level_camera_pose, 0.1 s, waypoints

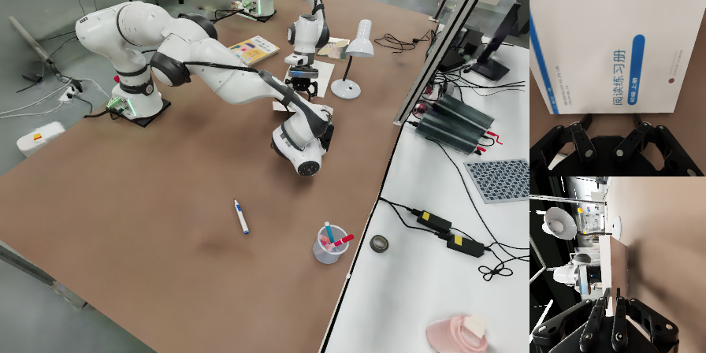R 197 773 880, 7 24 97, -1 97 -24, 19. L 204 860 1048, -2 92 -38, -100 0 5, 88. Camera 862, 5 80 59, 100 -6 0
R549693470507524597499597476019 L551715512498592462400500505088

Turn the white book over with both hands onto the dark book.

R549692474505513599499599487019 L551713510498591458400500505088
